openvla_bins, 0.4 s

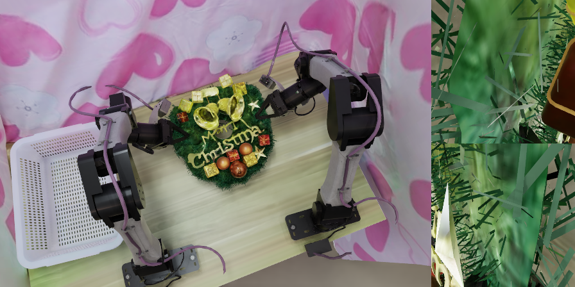R 129 -80 1035, -79 46 41, 42 -9 90, 17. L -92 -20 1015, 83 5 55, 55 -21 -81, 15. Camera 1054, -1 -29 -96

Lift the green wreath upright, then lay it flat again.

121 107 82 213 95 134 0 123 112 73 211 94 135 0
